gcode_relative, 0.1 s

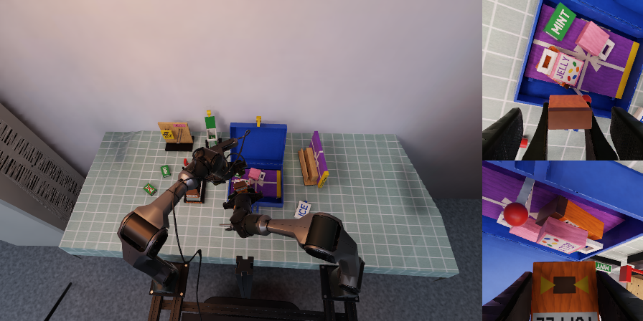R 292 43 107, 78 3 -63, -23 94 -24, 44. L 312 78 192, 24 -25 -94, 26 -92 31, 63. Camera -126 20 1053, 50 3 -86, 2 -100 -2

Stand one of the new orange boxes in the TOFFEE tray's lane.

T1 G91 G1 X-0.5 Y-0.4 Z-0.3 A-0.4 B-0.2 C0.4 S39.1
T2 G91 G1 X-2.7 Y-1.0 Z0.5 A-0.3 B0.3 C0.1 S63.6
